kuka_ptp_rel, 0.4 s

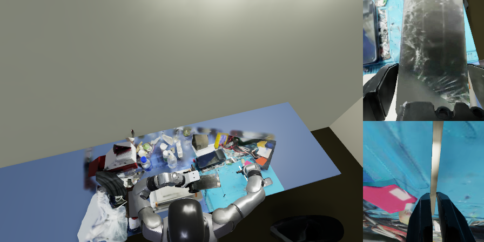R joints -75 -74 101 37 -97 -36 -31, 288 -351 31, 25 1 -97, -27 96 -6, 7. L joints -69 34 -43 -25 -72 73 -6, 215 -68 137, 4 -71 -70, -100 -6 0, 72. Camera -87 11 1150, 56 -2 -82, -6 -100 -2

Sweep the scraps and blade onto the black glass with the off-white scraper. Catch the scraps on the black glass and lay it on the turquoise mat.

R: PTP_REL {A1 0.72, A2 1.80, A3 2.86, A4 1.61, A5 2.47, A6 2.53, A7 0.51}
R: GRIP(0.0)
L: PTP_REL {A1 -0.65, A2 -4.29, A3 -0.40, A4 2.20, A5 -1.48, A6 1.43, A7 4.84}
L: GRIP(59.7)
